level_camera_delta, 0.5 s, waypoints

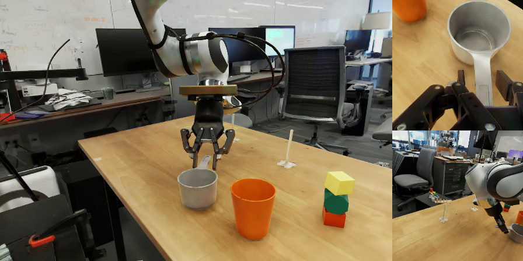R 7 261 550, -14 77 -63, -98 0 22, 45. Camera 313, -2 30 95, 100 5 0

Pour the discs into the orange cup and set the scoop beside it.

R498481500500500501499
